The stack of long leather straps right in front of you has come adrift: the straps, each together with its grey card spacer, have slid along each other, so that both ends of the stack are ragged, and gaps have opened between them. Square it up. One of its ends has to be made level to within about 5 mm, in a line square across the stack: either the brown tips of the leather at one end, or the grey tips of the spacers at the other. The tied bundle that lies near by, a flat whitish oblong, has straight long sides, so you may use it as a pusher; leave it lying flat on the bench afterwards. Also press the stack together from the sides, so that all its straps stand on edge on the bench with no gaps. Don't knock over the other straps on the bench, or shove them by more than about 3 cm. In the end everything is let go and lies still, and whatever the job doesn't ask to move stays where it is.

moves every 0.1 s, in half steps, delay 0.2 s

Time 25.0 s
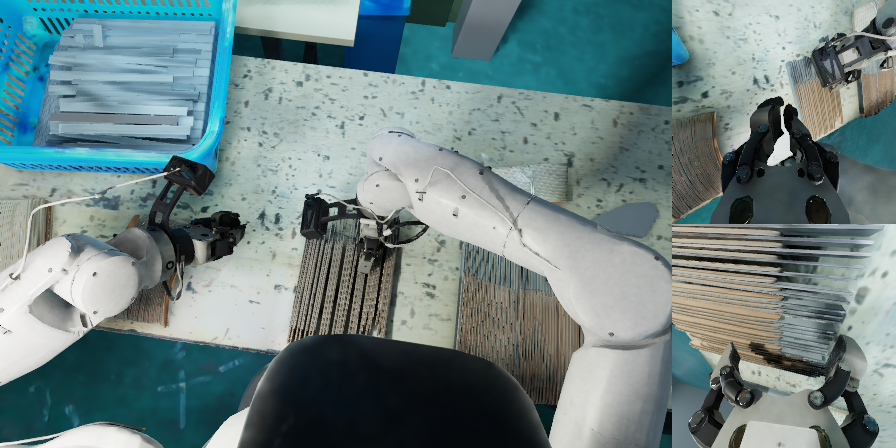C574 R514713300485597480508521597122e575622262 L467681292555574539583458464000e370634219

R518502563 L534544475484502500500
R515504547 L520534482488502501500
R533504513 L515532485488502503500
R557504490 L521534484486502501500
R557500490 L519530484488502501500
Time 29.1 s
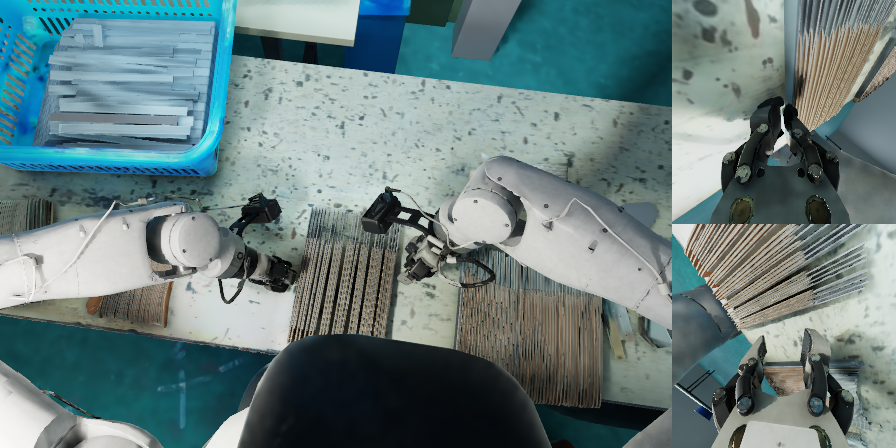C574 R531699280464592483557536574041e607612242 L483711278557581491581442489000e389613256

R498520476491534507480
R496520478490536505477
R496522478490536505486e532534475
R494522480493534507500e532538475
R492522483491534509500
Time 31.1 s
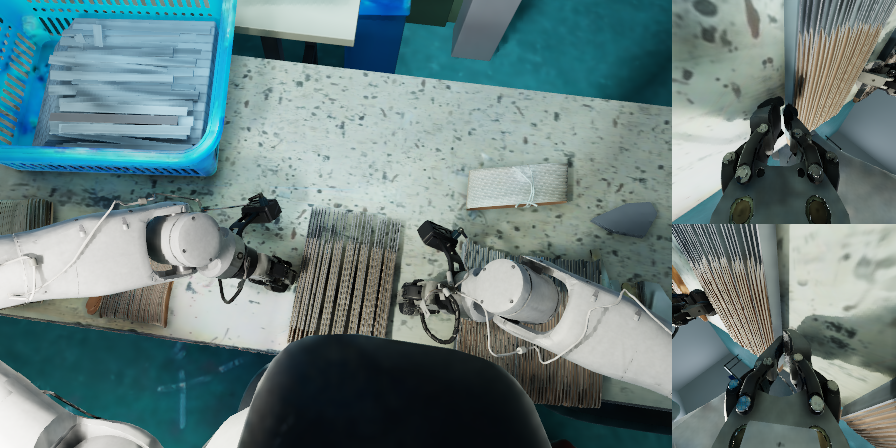C574 R529712271444582511581557486000e625631224 L483711278557581491581442489000e389613256

R496504500 L502504498
R492506501 L506506497
R492506503 L510506497
R492506505 L508506499
R492504505 L508504499
R490502503 L510502499
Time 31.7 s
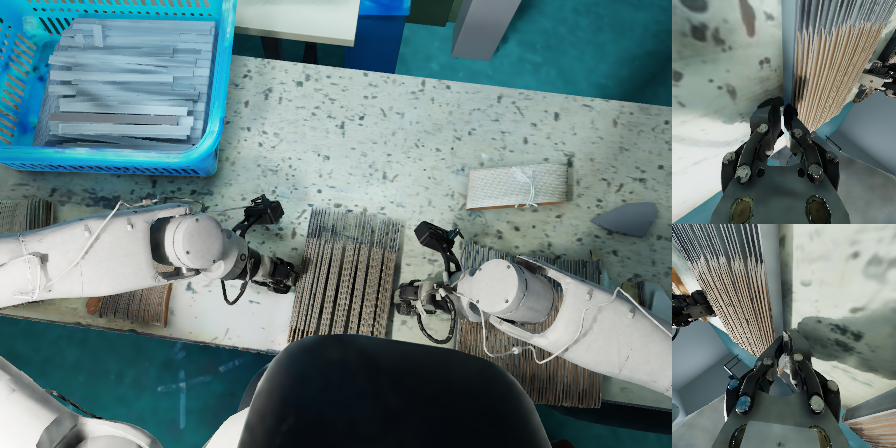C574 R527713271444582510581557486000e624631226 L484713277557581491581442489000e390613257

R488500503 L512500499
R490500503 L510500499
R490500503 L510500497
R490502505 L510502497
R490502505 L512502497
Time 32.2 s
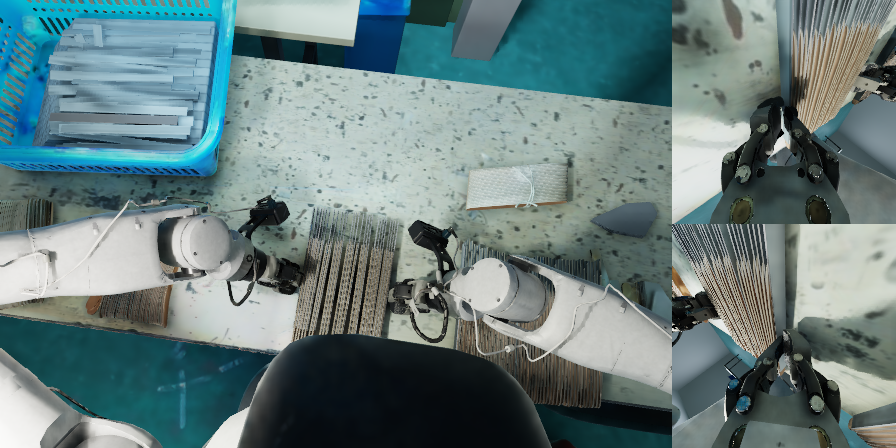C574 R524713272444582510581557486000e623631228 L487713277558581491581442489000e392613259

R490500503 L512500497
R488500503 L512500499
R492500503 L506500499
R494502503 L506502499
R492502503 L508502499
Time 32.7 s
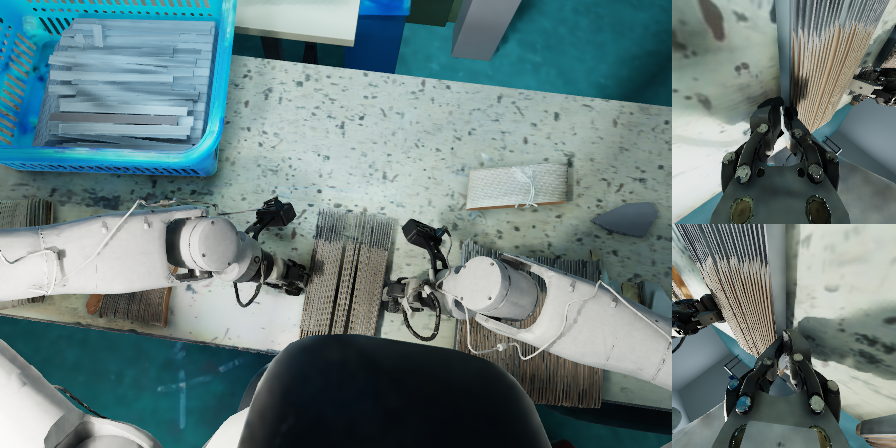C574 R522713272444582510581557486000e622632231 L489713276558581491581442489000e393613260

R490500503 L510500499
R490500503 L510500499
R490500505 L508500499
R492502503 L508500499
R492500503 L508500499
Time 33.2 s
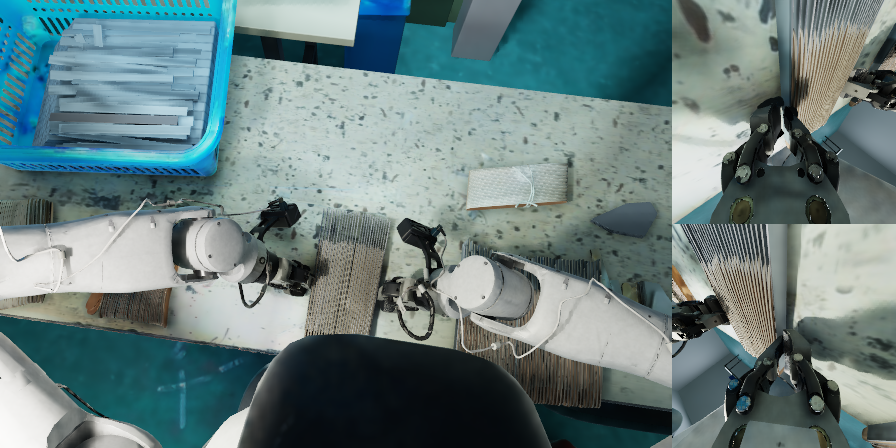C574 R520714273444582510581557486000e620632233 L491713276557581491581442489000e395613262

R500500500 L500500500
L500500500
hold
hold
R508496499 L492496501
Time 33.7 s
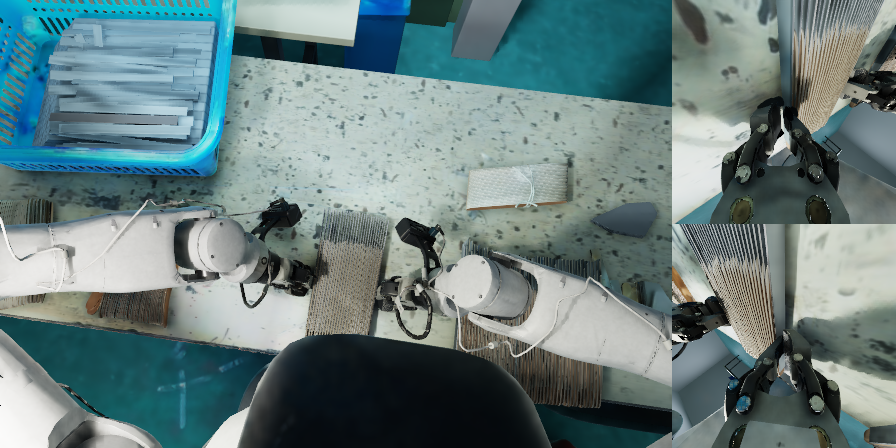C574 R519714273444582511581557486000e620632232 L492713276557582491581442489000e394613261

R516494496 L482494502
R531458509 L471458517
R542424518 L464424528
R550406539504502500540 L462408548502498502540
R555408547502502500540 L459408556502498502540
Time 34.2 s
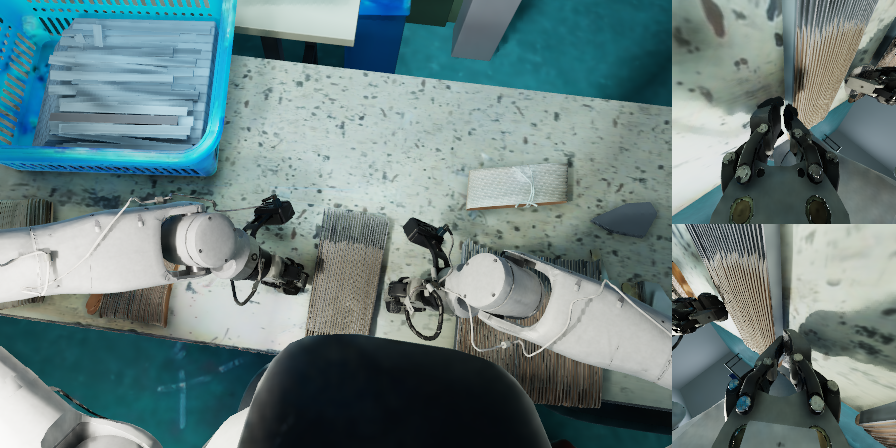C574 R525706273444582509581557486000e623629228 L487705278557581490581442489000e391611257

R558412561504504498540 L461412570504498500540
R557416567504504498540e505484485 L463416574504498500540
R532450543504502500528e503496494 L479450548504498500528
R512482521502502502514 L494482521504498500514
hold
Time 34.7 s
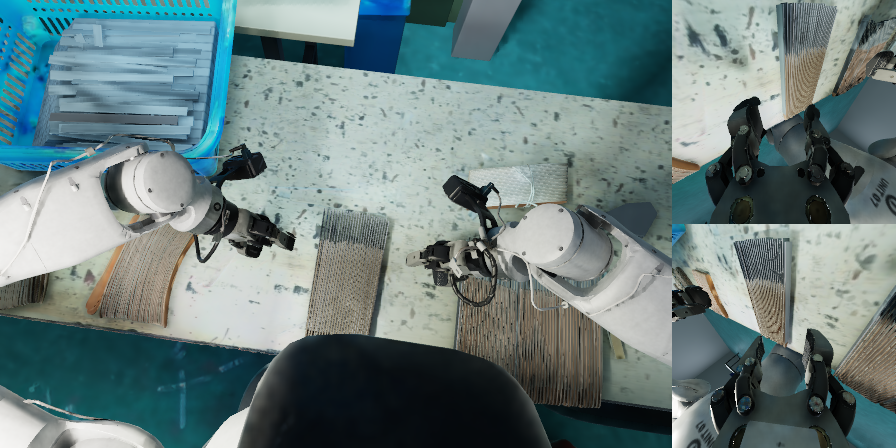C574 R537687284445583511581556486067e625623222 L478686292557582491581443489067e386606250

R502500504
hold
hold
hold
hold
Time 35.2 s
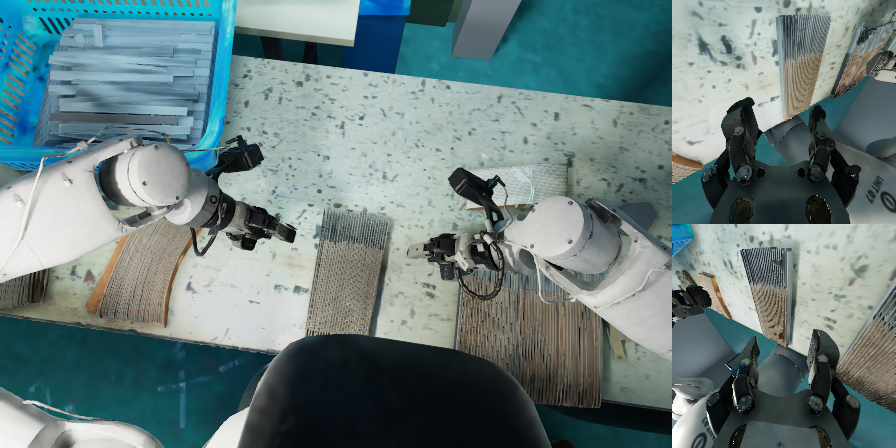C574 R537687284444582510581557486069e625623222 L478686292557582491581443489069e386606249

hold
hold
hold
hold
hold
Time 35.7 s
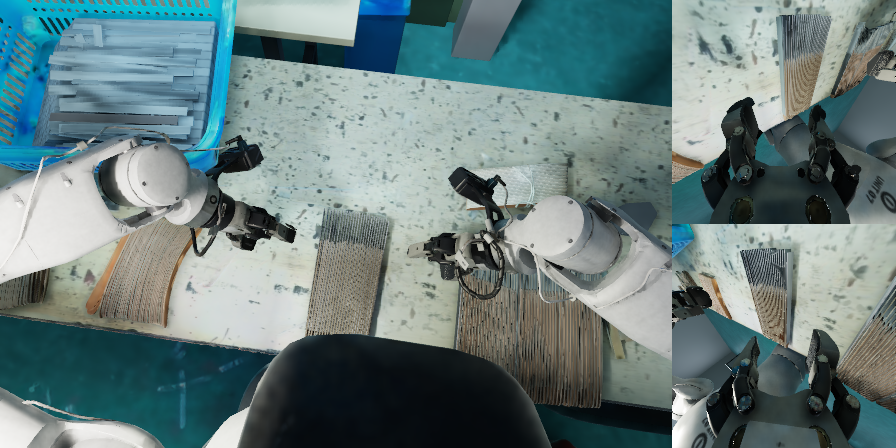C574 R537687285444582510581557486069e625623222 L478686292557582491581443489069e386606249

hold
hold
hold
hold
hold
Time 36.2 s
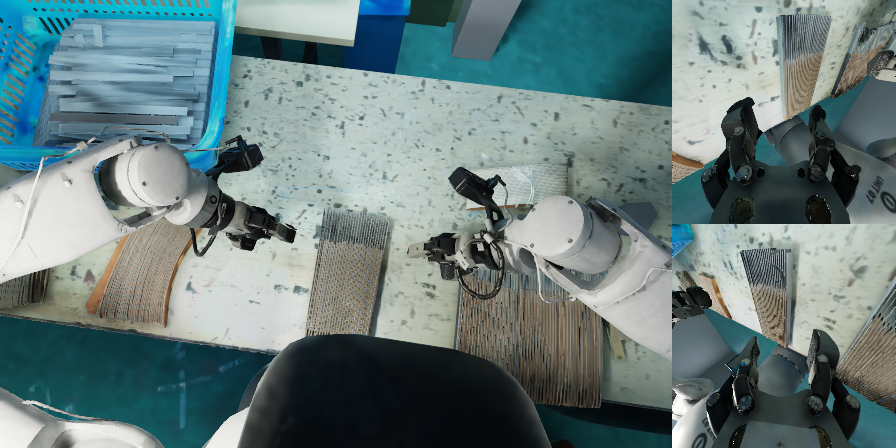C574 R537687285444582510581557486069e625623222 L478686292557582491581443489069e386606249

done
